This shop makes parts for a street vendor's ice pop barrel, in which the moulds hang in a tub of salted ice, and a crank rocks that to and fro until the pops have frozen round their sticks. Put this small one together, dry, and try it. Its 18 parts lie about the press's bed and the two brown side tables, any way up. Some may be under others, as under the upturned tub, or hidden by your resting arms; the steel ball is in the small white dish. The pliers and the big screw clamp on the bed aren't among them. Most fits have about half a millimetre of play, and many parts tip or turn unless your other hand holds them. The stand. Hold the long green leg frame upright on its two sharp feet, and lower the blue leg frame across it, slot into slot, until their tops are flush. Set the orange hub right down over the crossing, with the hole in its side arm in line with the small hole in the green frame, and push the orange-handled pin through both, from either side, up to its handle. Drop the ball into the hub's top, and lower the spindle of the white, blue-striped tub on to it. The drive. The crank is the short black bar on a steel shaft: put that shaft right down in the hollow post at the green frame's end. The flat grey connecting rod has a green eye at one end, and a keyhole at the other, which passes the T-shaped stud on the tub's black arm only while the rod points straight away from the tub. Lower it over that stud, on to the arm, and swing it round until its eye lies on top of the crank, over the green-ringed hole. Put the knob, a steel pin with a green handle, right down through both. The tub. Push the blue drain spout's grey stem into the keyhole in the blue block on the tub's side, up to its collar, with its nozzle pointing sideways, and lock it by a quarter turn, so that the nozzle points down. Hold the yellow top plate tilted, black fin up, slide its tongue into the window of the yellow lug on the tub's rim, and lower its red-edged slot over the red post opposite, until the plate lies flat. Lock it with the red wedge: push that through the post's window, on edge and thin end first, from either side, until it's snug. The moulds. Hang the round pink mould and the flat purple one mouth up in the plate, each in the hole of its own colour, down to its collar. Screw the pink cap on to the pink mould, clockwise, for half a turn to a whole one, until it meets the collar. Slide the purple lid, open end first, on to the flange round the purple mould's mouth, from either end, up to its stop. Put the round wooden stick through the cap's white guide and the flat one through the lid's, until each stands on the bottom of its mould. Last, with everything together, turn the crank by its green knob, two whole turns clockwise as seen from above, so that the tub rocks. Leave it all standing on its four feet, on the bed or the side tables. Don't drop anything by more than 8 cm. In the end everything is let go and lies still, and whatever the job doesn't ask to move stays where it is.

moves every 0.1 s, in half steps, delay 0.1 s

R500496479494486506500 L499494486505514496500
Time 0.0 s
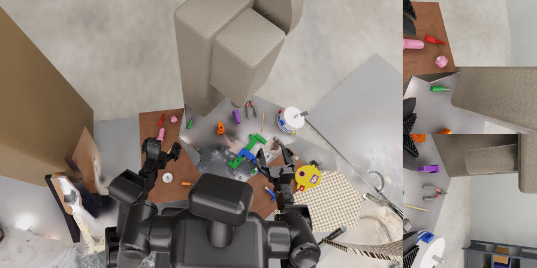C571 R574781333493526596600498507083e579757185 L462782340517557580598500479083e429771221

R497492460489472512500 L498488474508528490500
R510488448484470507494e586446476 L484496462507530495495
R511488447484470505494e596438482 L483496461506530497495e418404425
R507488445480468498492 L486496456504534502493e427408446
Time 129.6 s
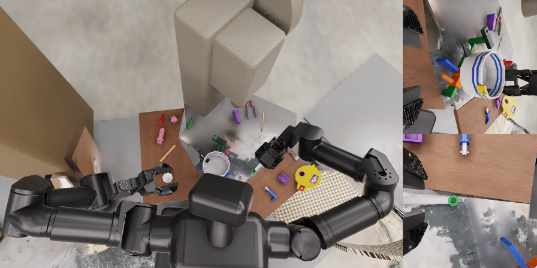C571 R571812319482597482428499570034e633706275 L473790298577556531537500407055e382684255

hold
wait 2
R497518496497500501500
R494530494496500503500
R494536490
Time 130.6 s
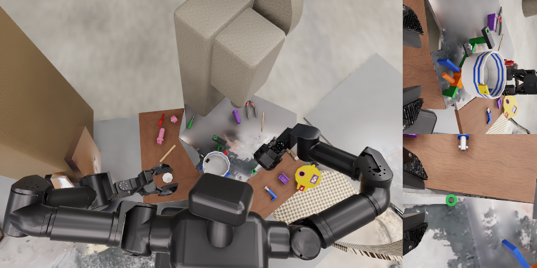C571 R570818318480596481429499570034e631708277 L473790298576557531537501407055e382684255

R498516495
R497516496
R496516495
R496516495
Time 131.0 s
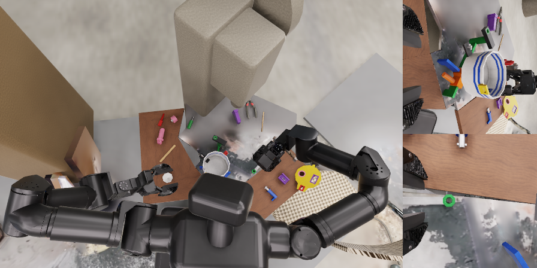C571 R569820317480596481429499570034e631709278 L473790298576557531537501407055e382684255

R499510497
R501504498
R501502498497500501467
R499502497497500501467
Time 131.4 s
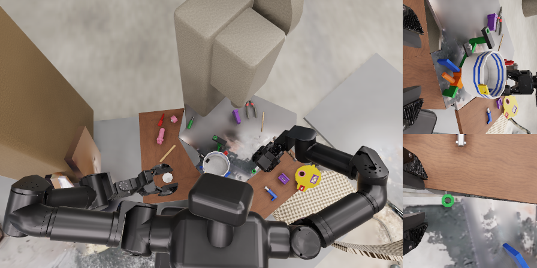C571 R569822317480596481429499570030e630710279 L473790298576557531537501407055e382684255

R499502497500500500476
R499502497500500500490
R499502497499500502490
R499502497499500502490
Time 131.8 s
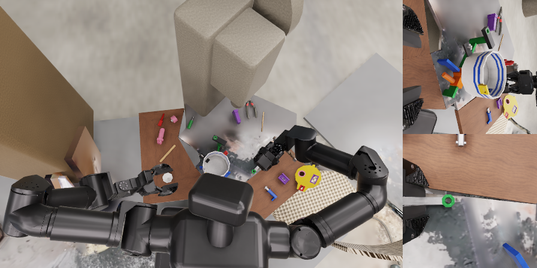C571 R569822317479596480429499570012e630710279 L473790298576557531537501407055e382684255

hold
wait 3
R495468504504504502490
R492432510505508503490
R468408542524526515490
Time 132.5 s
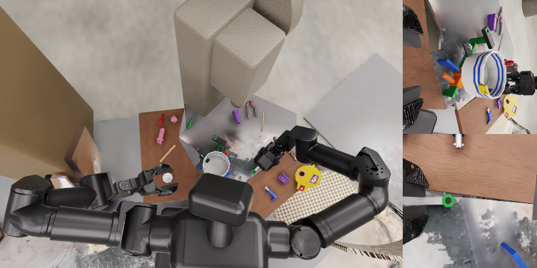C571 R569819316478596481430499571012e632709276 L473790298576557531537501407055e382684255

R446402569539542524490
R432406565540548531490
R422410562539548533490
R415420556534550534490
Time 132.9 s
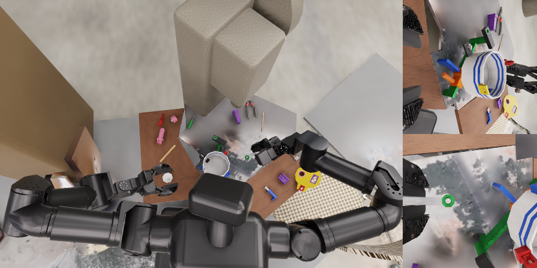C571 R559801329461591514458469585012e637706265 L473790298576557531537501407055e382684255

R406426551528548536490
R396438543519548536490
R389444540513546535490
R381454530502542530490
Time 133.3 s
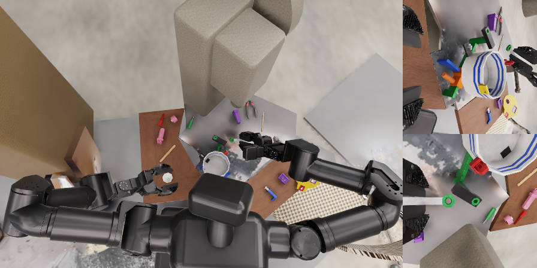C571 R540788340451574546503449586012e635707270 L473790298576557531537501407055e382684255

R376462526492540527490
R377474521479538518490
R426484514484522507490
R421484516480522507490
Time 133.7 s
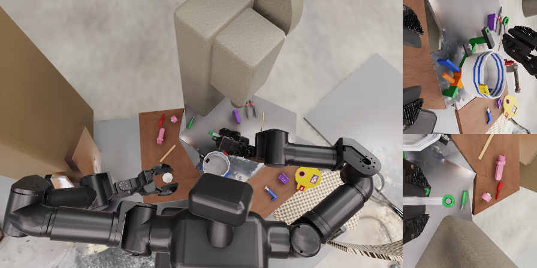C571 R517783342453572551534461586012e619711291 L473790298576557531537501407055e382684255

R407504495457534499490
R381504485447536493490
R404510484447536485490
R419514481448534478490
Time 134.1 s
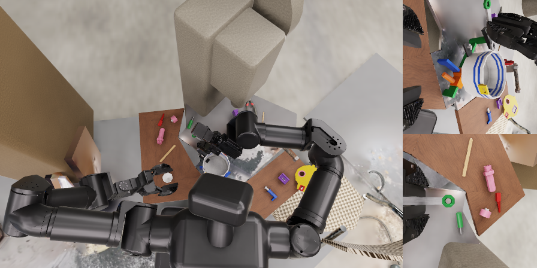C571 R497785337465588533552488585012e596712306 L473790298576557531537501407055e382684255

R452532487463526480490e384472528
R475542500481516485490e425490511
R497530505491508491490
R500508504
